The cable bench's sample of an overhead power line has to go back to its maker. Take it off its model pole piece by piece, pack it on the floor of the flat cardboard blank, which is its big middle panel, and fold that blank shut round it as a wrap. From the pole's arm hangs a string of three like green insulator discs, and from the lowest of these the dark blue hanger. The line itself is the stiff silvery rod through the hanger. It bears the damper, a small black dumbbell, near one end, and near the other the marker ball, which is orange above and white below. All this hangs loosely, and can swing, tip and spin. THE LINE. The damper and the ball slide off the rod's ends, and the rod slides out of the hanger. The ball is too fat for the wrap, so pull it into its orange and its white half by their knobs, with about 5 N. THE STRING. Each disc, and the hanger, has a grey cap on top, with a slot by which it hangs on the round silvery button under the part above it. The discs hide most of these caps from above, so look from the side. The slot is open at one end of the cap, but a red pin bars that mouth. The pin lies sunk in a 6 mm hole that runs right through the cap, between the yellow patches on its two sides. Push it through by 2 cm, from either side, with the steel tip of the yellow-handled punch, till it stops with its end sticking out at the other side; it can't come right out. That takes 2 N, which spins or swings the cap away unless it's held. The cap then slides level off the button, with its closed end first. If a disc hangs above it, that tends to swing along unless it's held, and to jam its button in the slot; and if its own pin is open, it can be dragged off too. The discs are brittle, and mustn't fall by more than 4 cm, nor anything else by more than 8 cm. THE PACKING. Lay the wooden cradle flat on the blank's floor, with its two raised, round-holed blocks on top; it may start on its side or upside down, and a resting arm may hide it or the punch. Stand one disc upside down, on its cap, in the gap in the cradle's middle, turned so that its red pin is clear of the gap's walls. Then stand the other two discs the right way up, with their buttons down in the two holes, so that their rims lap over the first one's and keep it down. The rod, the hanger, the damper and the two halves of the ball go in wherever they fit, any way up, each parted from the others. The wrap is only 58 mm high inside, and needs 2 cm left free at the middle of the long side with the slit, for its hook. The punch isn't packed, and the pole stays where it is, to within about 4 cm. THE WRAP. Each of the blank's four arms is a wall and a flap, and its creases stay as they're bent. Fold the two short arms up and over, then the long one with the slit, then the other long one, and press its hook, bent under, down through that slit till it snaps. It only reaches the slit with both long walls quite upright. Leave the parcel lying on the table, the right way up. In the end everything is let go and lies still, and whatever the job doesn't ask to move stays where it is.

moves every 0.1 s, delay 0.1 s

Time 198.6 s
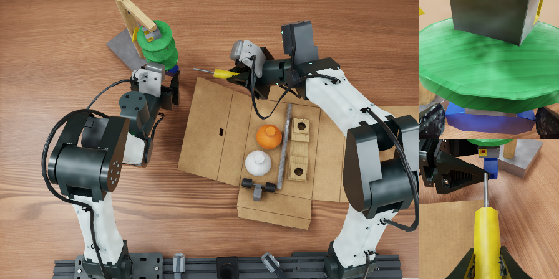C571 R500693357418552523526498597020 L461704370526520595596501474064

R495499491497498501490 L500500500500500500460
R495499491497498501490 L501500500500500500460
R495499491498498501490
R495498492498498502490
R495499491498498502490
R495499491498498501490
R495499491497498501490
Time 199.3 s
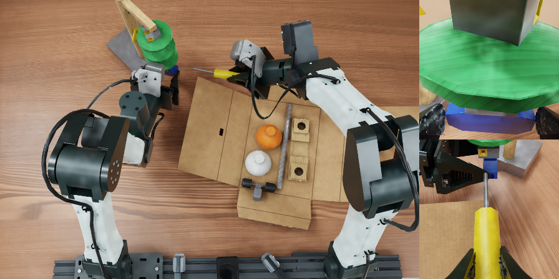C571 R500693357418552523526498597020 L461704370525520595597501474064

R496499491497498501490
R495499491497498501490
R495499491498498502490
R495498492498498502490
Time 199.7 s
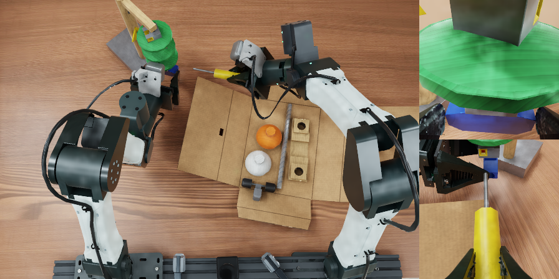C571 R500693357418552523526498597020 L461704370525520595597501474064

R495499491498498501490
R495499491497498501490
R495499491497498501490
R495499491498498501490
R487504496498498502490
R480508500498499502490
R476512501496499501490
R478512497494499500490
R480507497495500500490
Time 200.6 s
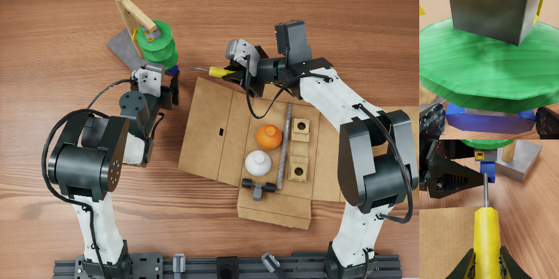C571 R496695359417551523525497597020 L461704370525520595597501474064

R482503498497500501490
R482502497497500501490
R483503495496500501490
R484504494495500500490
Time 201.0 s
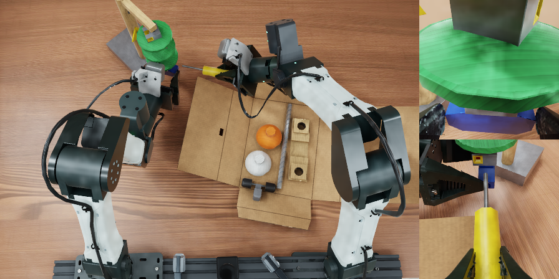C571 R492696361417551524525496597020 L461704370525520595597501474064

R484503494496500500490
R484503495496500501490
R486503494496499501490
R489503494496499500490
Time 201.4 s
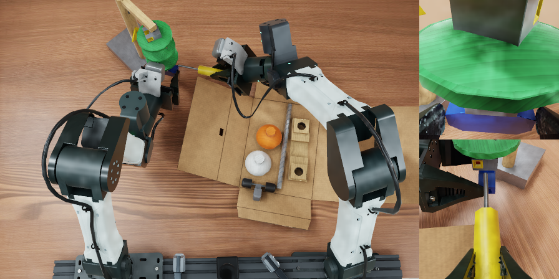C571 R489696362417551524526496597020 L461704370525520595597501474064

R491503493496499500490
R492502492496499500490
R492503491495499500490
R493504491495499500490
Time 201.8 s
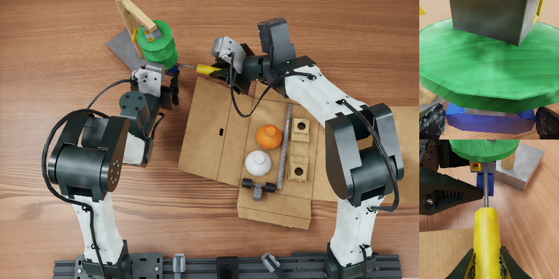C571 R489696362417551524526496597020 L461704370525520595597501474064

R492504490496499500490
R493504490496499500490
R493504490495499500490
R493504490495499500490
R493504490495499500490
R493504490495499500490
R492504490496499500490
R493504490496499500490
R490506487495499500490
R488507484494498500490
R487509482494497500490
R489509484494498500490
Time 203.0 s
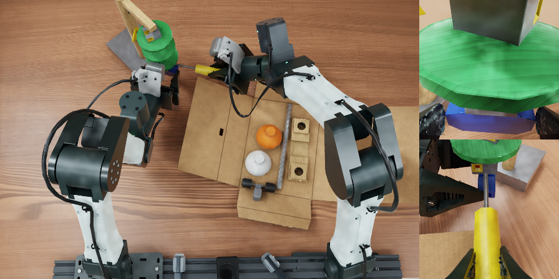C571 R488696362417551524525496597020 L461704370525520595597501474064

R492509485494498500490
R493509486494499500490
R494509486494499500490
R494509486494499500490
R495508488495499500490
R497507491495500500490
R499505493496500500490
R500504494496500500490
R499504494496500500490
R498504493496500500490
R498504493496500500490
R498504493496500500490
R498504493496500500490
R497504492496500500490
R497504492496500500490
R499504493496500500490
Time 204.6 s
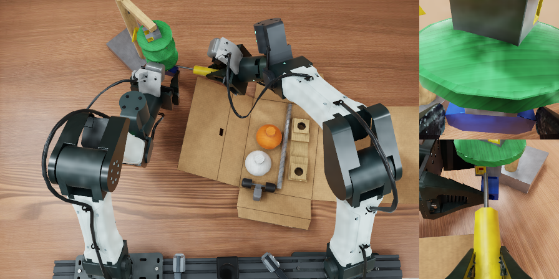C571 R487696361417551523525497597020 L461704370525520595597501474064

R500505494496500500490
R499504494496500500490
R499504493496500500490
R499504494496500500490
R499504494496500500490
R499504494496500500490
R499504493496500500490
R499504494496500500490
R499504494497500500490
R499504494
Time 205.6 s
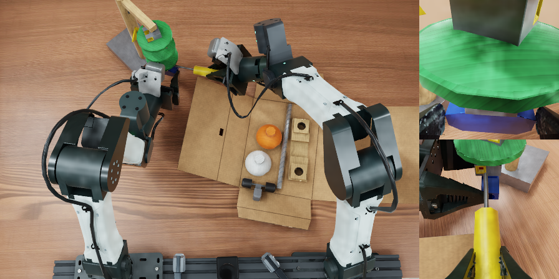C571 R487696361417551523525498597020 L461704370525520595597501474064

R497504495
R494504496
R492504496
R492504496
R493502496
R493500496
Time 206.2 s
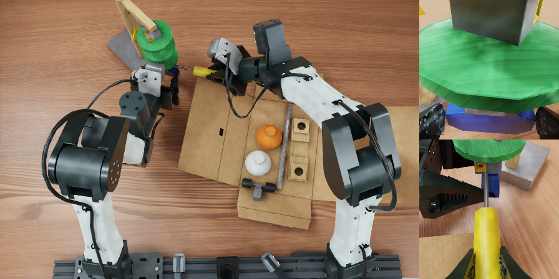C571 R487697361417551523526499597020 L461704370525520595597501474064

R494500497
R494500497
R494500496
R494500497
R494500497
R494500496
R494500497
R494500497
R494500497
R494500497
R493500496
R494500497
R496500498
R498500499
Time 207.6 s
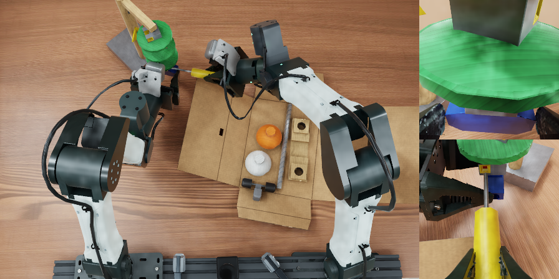C571 R486697360417552522525500597020 L461704370525520595597501474064

hold
hold
hold
hold
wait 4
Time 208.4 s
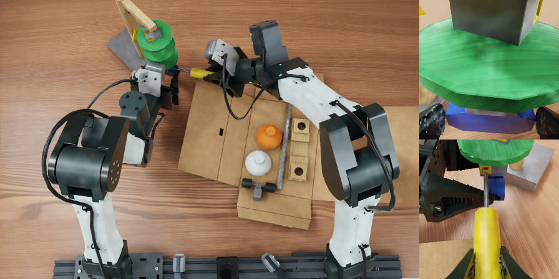C571 R485697360417552522525500597020 L461704370525520595597501474064

R498500501
R495500501
R493500502
R492499503
R495498503
R497498503
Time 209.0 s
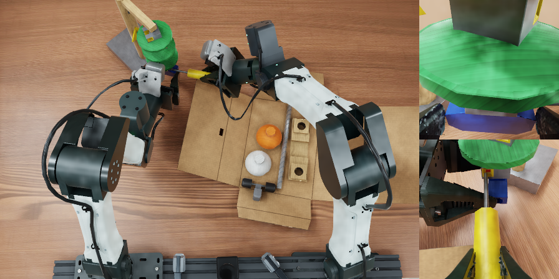C571 R483698360417552521525500597020 L461704370525520595597501474064

R499498502
R499498502
R499498501
R499498501
R499498501
R499498501
R499498501
R499499501
R500499501
hold
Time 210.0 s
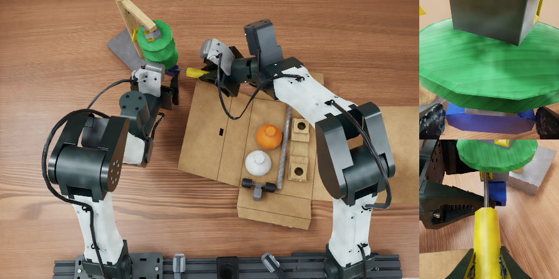C571 R483697361417552522525500597020 L461704370525520595597501474064

hold
R496500502
R492500503
R493500502
R492500502
R491500502 L502501499
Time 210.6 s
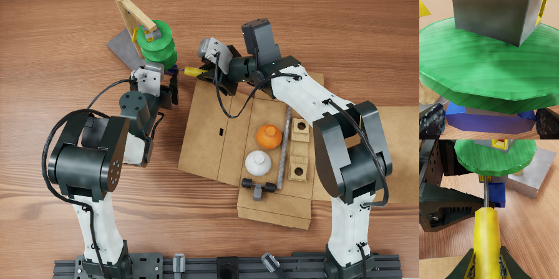C571 R481697362417552522525500597020 L460704370523520595597501476064

R491500502 L502501499
R491500502 L502501499
R490500502 L502501499
R490500502 L502501499
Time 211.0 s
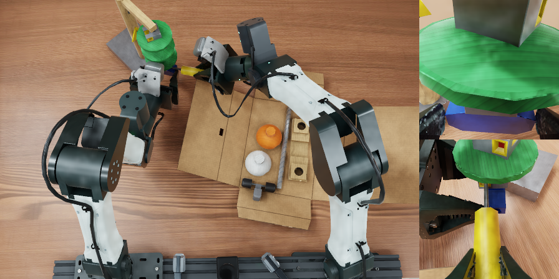C571 R479697362417551522525500597020 L460704370523520595597501476064

R493500501 L502501499
R496500500 L502501499
R497500500 L502501499
R498500500
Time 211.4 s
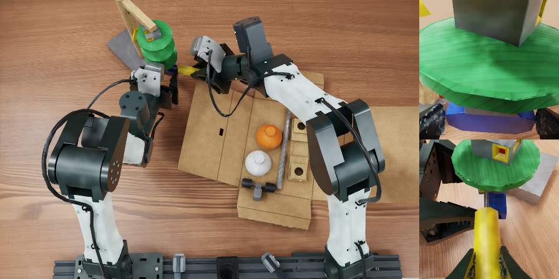C571 R477697363417552522525500597020 L460704370524520595597501476064

R498500500
R498500500
R498500500
R498500500
R498500500
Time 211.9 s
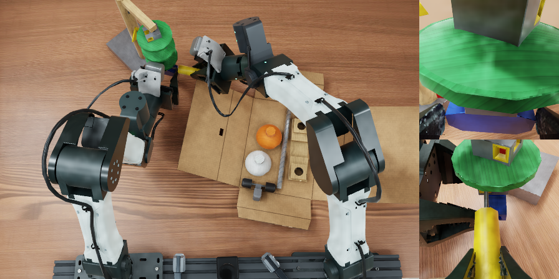C571 R477697363417552522525500597020 L460704370524520595597501475064

R498500500
R498500500
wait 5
R507500498
R514500497
R521501495
R527501493
R538500488
R550500485 L497500500
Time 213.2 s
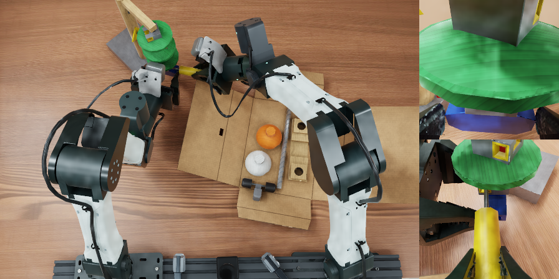C571 R479697362417551521525500597020 L462704370527519594596500472064

R545500487 L493501501499497500490
R546500487 L492501502499496500490
R547498484 L493500502500496500490
R539492484 L492500502500496500490
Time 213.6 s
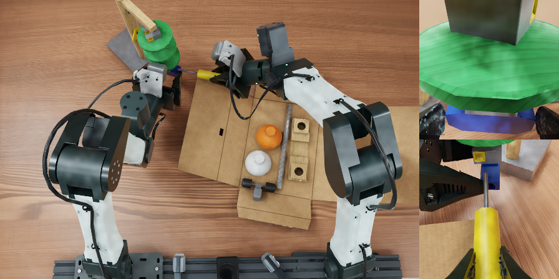C571 R489700361418553522527502596020 L462704370528519594596500471064

R526486489504498502490 L492500502499496500490
R514487490503497502490 L492501501499496500490
R510490488501497502490 L492500501500496500490
R510492489501498502490 L492500502499496500490
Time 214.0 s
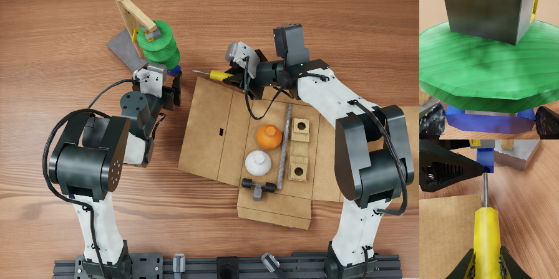C571 R497700360418553522527501596020 L462704370528519594596500471064

R505484483501506502490 L492501502499496500490
R501478476501513502490 L493500502500496500490
R497472471499520501490 L492500502500496500521
R495472470496523501490 L492501501499496500521
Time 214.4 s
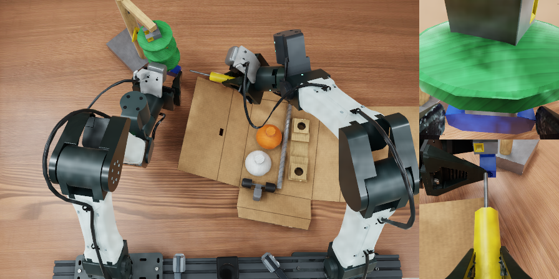C571 R496696356419551530532496595020 L462704370528519594596500471065

R498479472494526501490 L492501501499496500517
R502485475493528500490 L492500502500496500500
R504487477494530500490 L492500502500496500500
R505485478495531500490 L492500502500496500500
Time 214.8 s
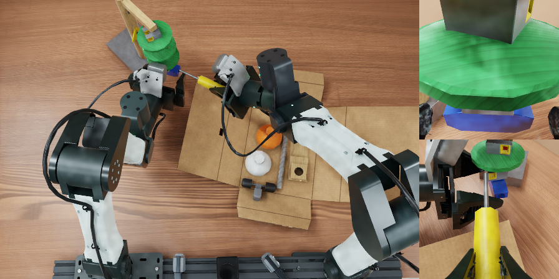C571 R490687348426550545551498586020 L462704370528520594596500471083

R510490487497524500490 L490494494500496500500
R516497496498517500490 L488489486500496500500
R520505502498511499490 L487482478500497500500
R518507499498507498490 L487469477503497500500
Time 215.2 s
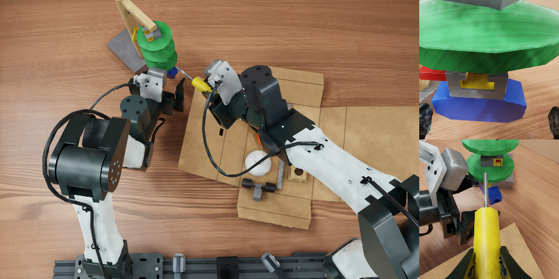C571 R487683344435550557566499575020 L462706366528523593596500472083

R515505497498504499490 L486464477504497500500
R514505496499503499490 L485467476504497500500
R513504496499503499490 L483475484501499492500
R513505496499503498490 L483482491498501485500
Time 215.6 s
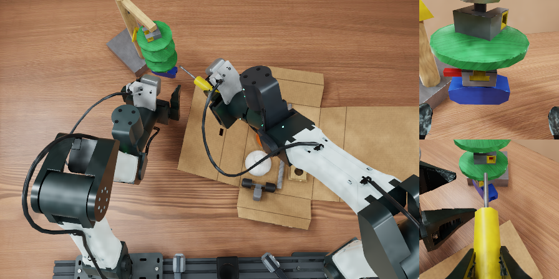C571 R488683345436550559568500574020 L460699358528522593596499472083

R513505495499502498490 L483487495496503478500
R513504495 L486488494495505475500
R512504495 L488487494494506473500
R512504495 L490487494494506473500
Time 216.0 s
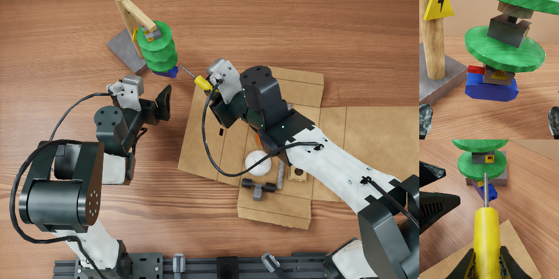C571 R488683345437550559568500573020 L455697356534521592593479470083

R512504495 L491487494494507473500
R512504495 L490488495494507473500
R512504495 L489491497492507473500
R511503496 L489493499491507473500
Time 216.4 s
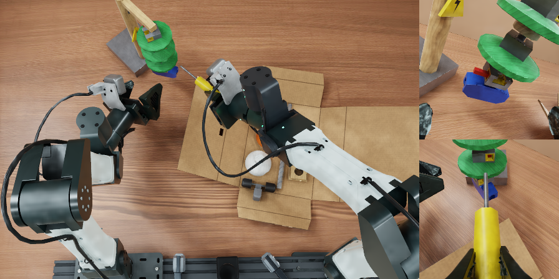C571 R489684344437551559568500573020 L451695354545517588582454467083

R508500498 L489490503491507474500
R505500500 L489488506491507474500
R504501501 L489488509490507475491
R504502501 L488488510489508476491
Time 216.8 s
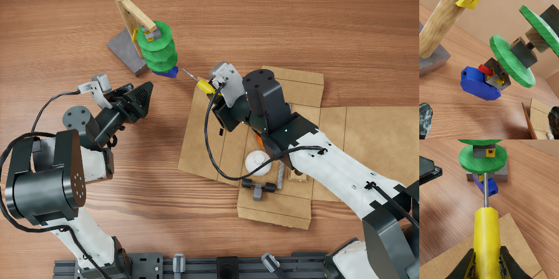C571 R490683343437551559568500573020 L449695355554513583565431469081

R504502501 L487488511488508477486
R504502501 L487489512487508477490
R503501501 L487491514486509477485
R502501500 L487491516485509478489
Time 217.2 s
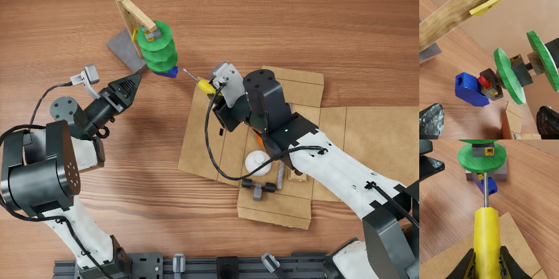C571 R490684343438552559569500573020 L446692358564509577544414473063

R502500500 L486491517483509478485
L486490517484509479490
L486490516484509480486
L486492514485508481490
